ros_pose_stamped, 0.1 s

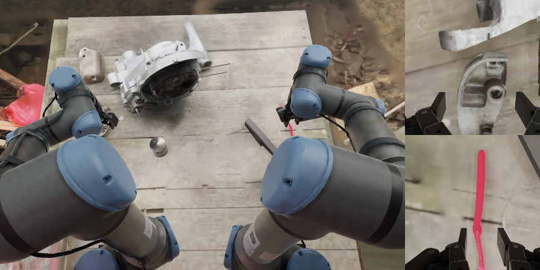R 474 -317 47, -20 -5 -98, -22 97 0, 36. L 470 361 30, -1 0 -100, 20 98 0, 79. Camera 72 1 979, 35 0 -94, 0 -100 0
right_pose: {position: {x: 0.4740, y: -0.3168, z: 0.0468}, orientation: {x: 0.112, y: -0.988, z: 0.013, w: 0.103}}
right_gripper: {position: 0.0359}
left_pose: {position: {x: 0.4704, y: 0.3612, z: 0.0300}, orientation: {x: -0.101, y: -0.995, z: -0.001, w: 0.004}}
left_gripper: {position: 0.0786}

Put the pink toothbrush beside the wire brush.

right_pose: {position: {x: 0.4688, y: -0.3196, z: 0.0239}, orientation: {x: 0.110, y: -0.988, z: 0.013, w: 0.103}}
right_gripper: {position: 0.0365}
left_pose: {position: {x: 0.4670, y: 0.3523, z: 0.0648}, orientation: {x: -0.102, y: -0.995, z: -0.001, w: 0.003}}
left_gripper: {position: 0.0783}
